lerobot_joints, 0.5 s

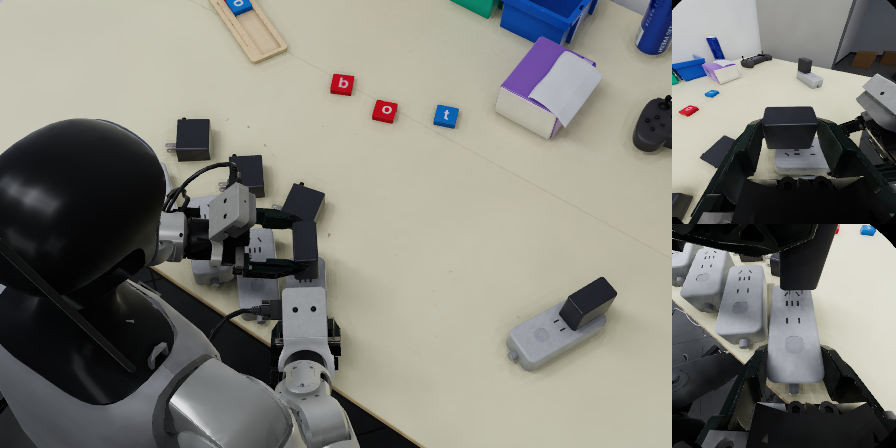R joints 2 -50 38 -43 41 33 -23, 204 -65 18, 66 47 -59, 58 -81 0, 50. L joints -2 10 -20 -39 0 40 -30, 255 -20 98, 59 -77 -22, -79 -61 0, 56. Camera -134 -335 966, 43 29 -85, 56 -83 0
{"right_j1.pos": 2.0, "right_j2.pos": -49.9, "right_j3.pos": 38.5, "right_j4.pos": -43.1, "right_j5.pos": 41.5, "right_j6.pos": 33.2, "right_j7.pos": -22.9, "right_grip.pos": 60, "left_j1.pos": -1.6, "left_j2.pos": 10.2, "left_j3.pos": -20.1, "left_j4.pos": -38.6, "left_j5.pos": -0.4, "left_j6.pos": 40.4, "left_j7.pos": -30.2, "left_grip.pos": 67}

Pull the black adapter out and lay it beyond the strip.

{"right_j1.pos": 1.6, "right_j2.pos": -50.1, "right_j3.pos": 38.5, "right_j4.pos": -43.1, "right_j5.pos": 42.4, "right_j6.pos": 34.7, "right_j7.pos": -23.2, "right_grip.pos": 47, "left_j1.pos": -1.5, "left_j2.pos": 10.0, "left_j3.pos": -20.1, "left_j4.pos": -38.9, "left_j5.pos": -0.6, "left_j6.pos": 40.1, "left_j7.pos": -30.0, "left_grip.pos": 53}
